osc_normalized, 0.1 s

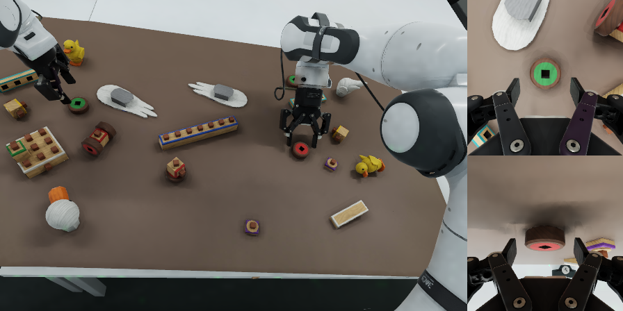R 491 -311 23, -72 -1 -69, 1 -100 0, 74. L 572 328 66, 3 -25 -97, -100 -8 -1, 67. Camera 8 11 714, 52 -15 -84, -2 -99 16

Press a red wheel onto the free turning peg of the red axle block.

[-0.014, -0.001, -0.010, 0.000, 0.000, 0.000, -0.68, 0.000, 0.000, 0.000, 0.000, 0.000, 0.000, -0.55]
